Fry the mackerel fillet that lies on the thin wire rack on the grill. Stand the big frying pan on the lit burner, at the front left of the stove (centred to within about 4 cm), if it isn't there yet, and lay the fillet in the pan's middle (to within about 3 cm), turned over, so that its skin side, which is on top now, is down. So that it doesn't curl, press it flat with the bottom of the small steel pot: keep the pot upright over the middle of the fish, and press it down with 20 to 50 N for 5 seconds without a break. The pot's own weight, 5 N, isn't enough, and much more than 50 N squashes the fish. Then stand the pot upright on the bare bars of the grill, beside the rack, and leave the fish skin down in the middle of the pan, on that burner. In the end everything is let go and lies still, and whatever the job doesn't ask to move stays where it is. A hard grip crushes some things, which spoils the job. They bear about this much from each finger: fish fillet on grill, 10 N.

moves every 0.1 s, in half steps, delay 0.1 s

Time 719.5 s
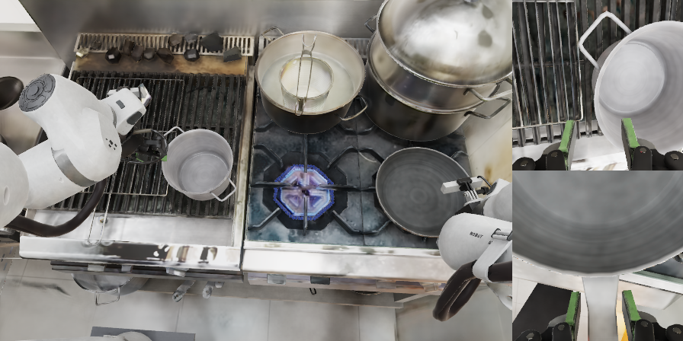C564 R606713301500600500598500522037e582560230 L432692350522596518598479495043e423560245

L502500508
L502500504
hold
hold
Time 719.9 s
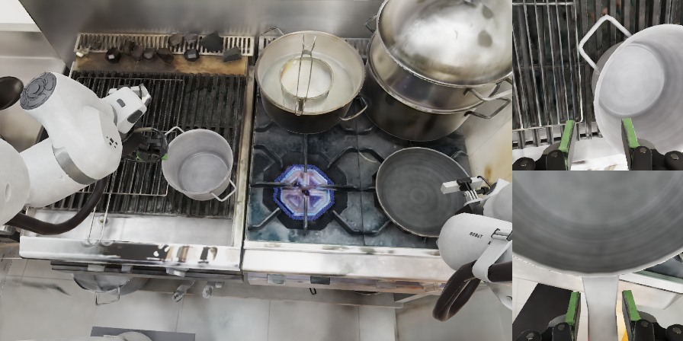C564 R606713301500600500598500522037e582560230 L433692351522596518598479495043e423560246

hold
R477496507506514499490
R451496512512528497490
R427494519516540497490
R420492527522546496490
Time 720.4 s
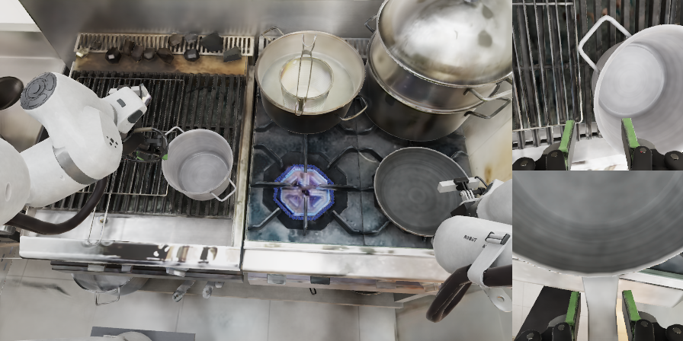C564 R600713301501600501599499512037e581560228 L433692351522596518598479495043e423560246

R419490529524548495490
R420490531527550496490
R413494527528552498490e554506488
R404496525529556500490e529504504
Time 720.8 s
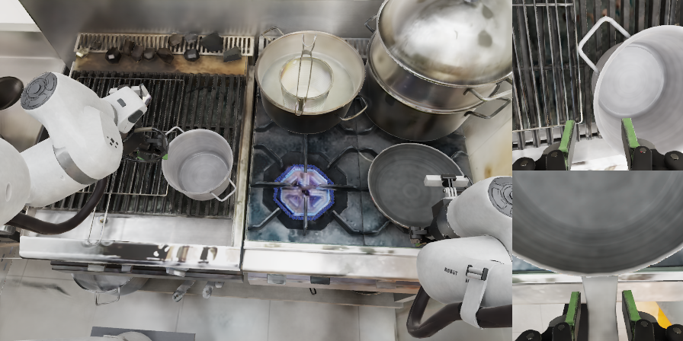C564 R592711304506599508600494495037e581560225 L433692351521596518598479495042e423560246

R395498525528558502490
R390496530528560502490
R392496533528560502490
R395498532525558501490
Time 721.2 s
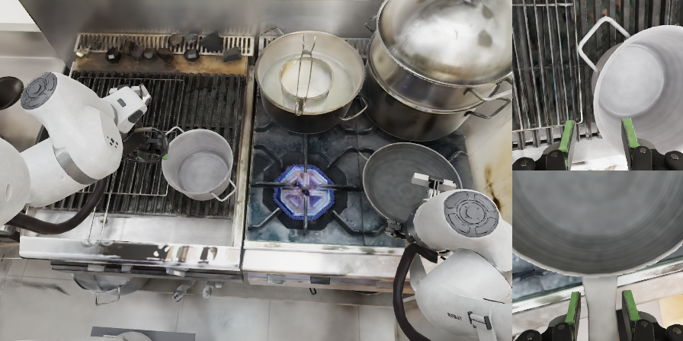C564 R579710306512598518595494470037e583560224 L433692351521596518598479495042e423560246

R407492533527552501490
R414486538527544496490
R426474539529534491490e476498509
R431462541528526485490e483500497
